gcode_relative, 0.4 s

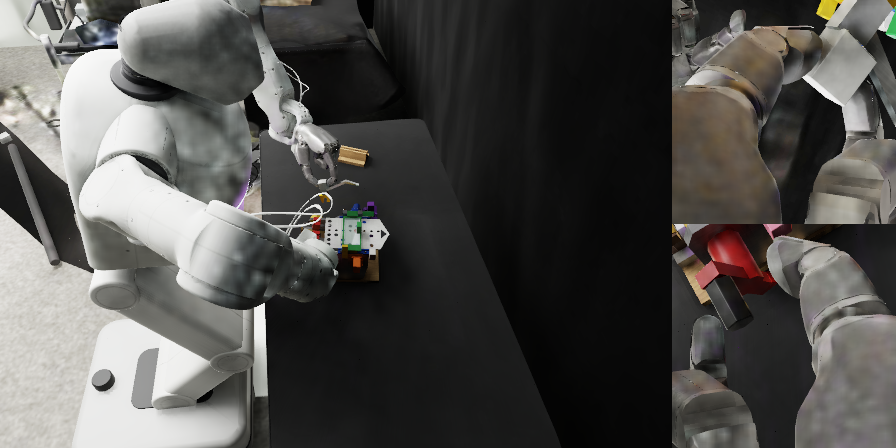R 279 -115 166, 37 83 -42, 86 -13 49, 38, tips -49 -72 199, -46 -118 199, -24 -78 97, -5 -82 91, 16 -87 80. L 337 127 196, 4 -73 -68, 93 -22 29, 19, tips -43 80 195, -43 108 195, -25 77 99, -5 79 94, 14 83 85. Camera 259 -829 1058, 8 68 -73, 99 -12 0

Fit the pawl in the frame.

T1 G91 G1 X0.0 Y0.0 Z0.0 A0.0 B0.0 C0.0 S40.4
T2 G91 G1 X-5.1 Y2.4 Z-12.6 A-0.8 B0.3 C3.3 S0.0
